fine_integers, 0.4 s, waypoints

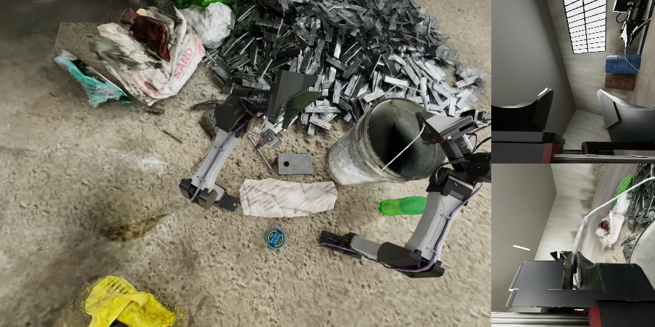R 379 -207 543, 65 74 19, 22 6 -97, 6. L 267 115 640, 3 -93 35, 32 -33 -89, 87. Camera -59 170 1058, 25 7 -97, 34 -94 2
37943,-20656,54348,-13550,4141,-6997,621,26714,11494,63987,2349,16229,-23392,8700

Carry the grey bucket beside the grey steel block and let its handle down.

39622,-18464,52304,-13509,5011,-7989,0,26716,11490,63976,2340,16235,-23401,8700
